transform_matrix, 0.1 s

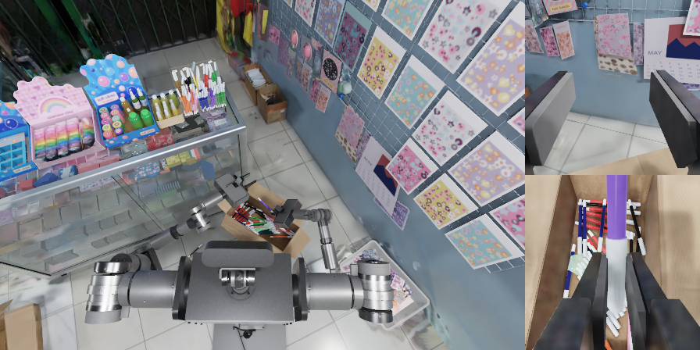R 448 -127 -306, 33 57 -75, 86 -51 -1, 8. L 513 -6 -45, 63 -74 -25, -76 -65 0, 38. Camera -100 -39 1101, 48 -2 -88, 1 -100 2
right matrix: 0.395 0.857 0.330 0.448 0.642 -0.515 0.569 -0.127 0.657 -0.013 -0.754 -0.306; gripper: 0.008
left matrix: 0.157 -0.760 0.631 0.513 -0.190 -0.650 -0.736 -0.006 0.969 -0.004 -0.246 -0.045; gripper: 0.038

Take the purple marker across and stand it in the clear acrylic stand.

right matrix: 0.306 0.859 0.410 0.476 0.487 -0.512 0.708 -0.110 0.818 -0.016 -0.575 -0.269; gripper: 0.000
left matrix: 0.163 -0.757 0.632 0.513 -0.185 -0.653 -0.735 -0.005 0.969 0.003 -0.246 -0.042
